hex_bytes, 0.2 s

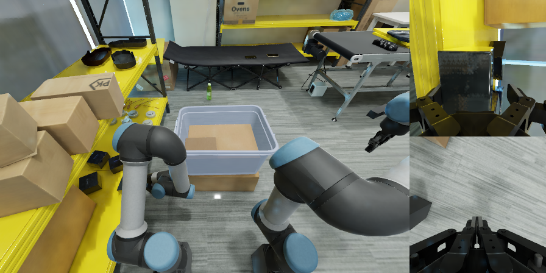R 675 536 441, 0 100 0, 91 0 41, 1. L -470 960 525, -94 33 2, -33 -94 0, 85. Camera 1240, -1 72 69, 100 2 0

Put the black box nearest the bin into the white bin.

800800800800800800FFD8008477E78008008007B2
